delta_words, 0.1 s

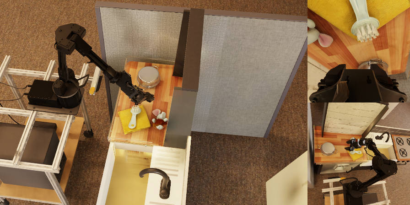R -29 1144 837, 26 81 52, -89 -1 45, 42. Camera 1209, 0 82 57, 100 0 0

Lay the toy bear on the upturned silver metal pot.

R right 22 up 13 near 18 tipnear 10 ccw 2 tipleft 3 close 1
